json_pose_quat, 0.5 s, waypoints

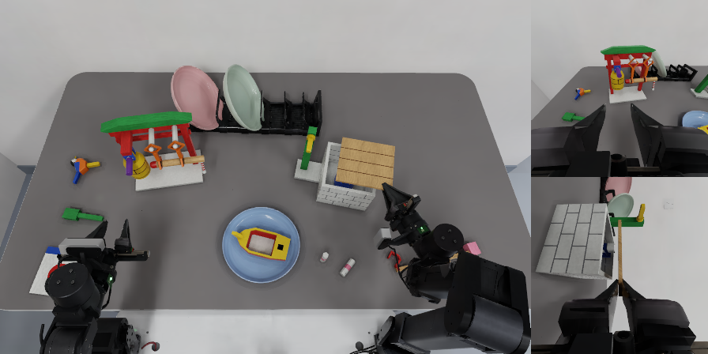R 346 -310 133, 92 38 -8, 8 4 100, 6. L 229 301 190, 94 1 -34, 1 -100 0, 40. Camera -3 -9 880, 45 -1 -89, 0 -100 1
{"right": {"position": [0.346, -0.310, 0.133], "rotation": [0.376, 0.407, 0.614, 0.562], "gripper": 0.006}, "left": {"position": [0.229, 0.301, 0.190], "rotation": [0.004, -0.817, -0.006, -0.576], "gripper": 0.040}}

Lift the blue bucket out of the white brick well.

{"right": {"position": [0.381, -0.309, 0.174], "rotation": [0.298, 0.507, 0.568, 0.576], "gripper": 0.000}, "left": {"position": [0.228, 0.301, 0.190]}}
